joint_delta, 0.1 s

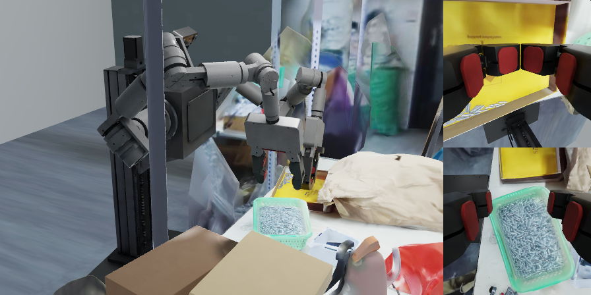R joints 44 85 -32 -67 -21 -69 136, 492 -80 157, 0 45 -89, 100 -3 -2, 106. L joints -147 -83 129 -89 -62 106 -58, 545 143 23, 0 -43 -90, -6 -90 43, 1. Torso joints 390. Base. Head 0 30. Camera 888 -1708 884, -33 88 -34, 94 35 0

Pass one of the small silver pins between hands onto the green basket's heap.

L515495492497517506506499 B500500500
